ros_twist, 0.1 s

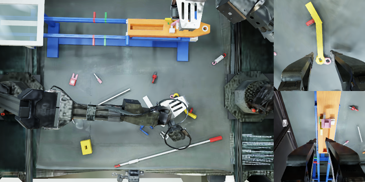R 239 -118 286, 3 10 -99, -100 2 -3, 15. L -25 -172 36, 12 -52 -85, -45 73 -51, 32. Camera 10 -13 839, 2 0 -100, 0 -100 0

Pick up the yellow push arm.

right_twist: {linear: {x: 0.000, y: 0.000, z: 0.000}, angular: {x: 0.00, y: 0.00, z: 0.00}}
right_gripper: {position: 0.014}
left_twist: {linear: {x: -0.001, y: -0.015, z: -0.029}, angular: {x: 0.00, y: 0.00, z: 0.00}}
left_gripper: {position: 0.032}
